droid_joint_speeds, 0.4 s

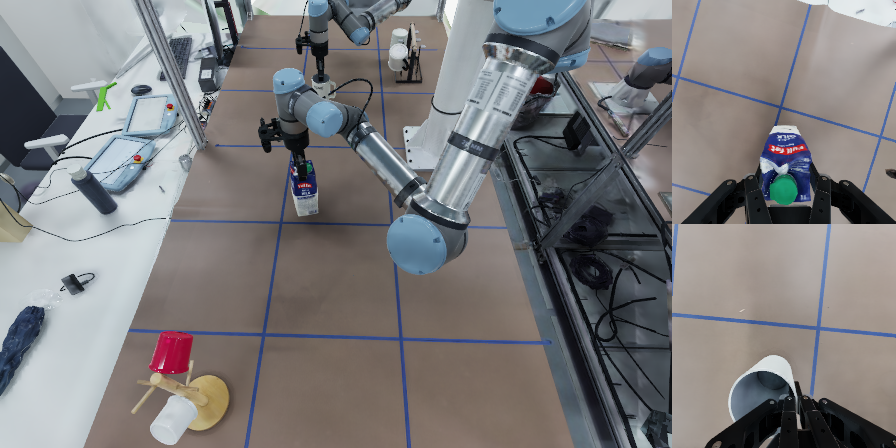R joints 47 -72 103 -87 120 48, 490 -339 114, 0 0 -100, 8 -100 0, 5. L joints -56 -113 -110 -78 -126 -60, 517 349 224, 0 0 -100, 26 -97 0, 64. Camera 382 1106 1008, 2 -58 -82, -100 -2 -1

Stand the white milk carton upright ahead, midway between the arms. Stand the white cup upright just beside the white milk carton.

[-0.09, 0.62, -0.51, -0.07, -0.05, 0.08, 1.00, 0.12, -0.55, 0.45, 0.03, 0.07, -0.12, 0.26]
